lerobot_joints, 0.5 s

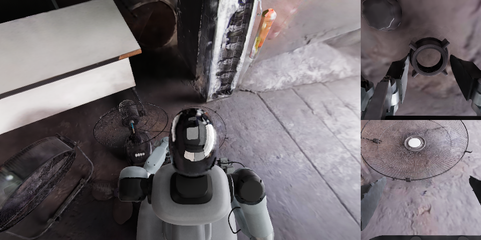R joints -112 72 27 123 12 -14 3, 286 -205 267, 79 13 -60, 15 -99 -3, 92. L joints 49 -80 1 -69 -103 -2 -71, 363 123 32, 1 0 -100, 91 -42 1, 47. Camera -190 41 1591, 50 -1 -87, -1 -100 0
{"right_j1.pos": -111.5, "right_j2.pos": 71.9, "right_j3.pos": 27.0, "right_j4.pos": 122.6, "right_j5.pos": 12.4, "right_j6.pos": -14.4, "right_j7.pos": 3.3, "right_grip.pos": 100, "left_j1.pos": 49.2, "left_j2.pos": -80.2, "left_j3.pos": 1.1, "left_j4.pos": -68.8, "left_j5.pos": -102.5, "left_j6.pos": -1.9, "left_j7.pos": -70.7, "left_grip.pos": 51}

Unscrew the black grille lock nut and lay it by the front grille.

{"right_j1.pos": -111.5, "right_j2.pos": 71.9, "right_j3.pos": 27.0, "right_j4.pos": 122.6, "right_j5.pos": 12.4, "right_j6.pos": -14.4, "right_j7.pos": 3.3, "right_grip.pos": 100, "left_j1.pos": 46.5, "left_j2.pos": -79.1, "left_j3.pos": 6.1, "left_j4.pos": -65.3, "left_j5.pos": -106.6, "left_j6.pos": -4.6, "left_j7.pos": -68.4, "left_grip.pos": 65}
